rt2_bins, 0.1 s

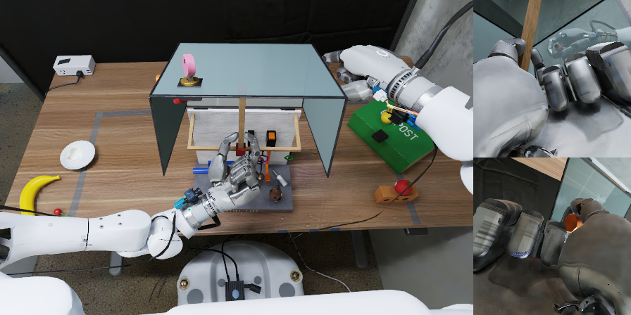R 472 -170 408, 33 39 -86, -94 6 -33, 0, tips -53 -161 223, -54 -164 223, -28 -145 132, -7 -147 129, 13 -153 122. L 403 -3 340, 51 -9 85, -14 -99 -3, 9, tips -62 158 214, -64 176 216, -33 152 123, -12 153 120, 8 160 113. Camera 33 31 868, 51 -3 -86, -7 -100 0

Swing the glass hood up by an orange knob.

0 128 128 128 128 128 128 255 128 128 128 128 128 128 128 128 128 128 128 128 128 128 128 128 128 126 128 128 128 255 128 128 128 128 128 128 128 128 128 128 128 128 128 128 128
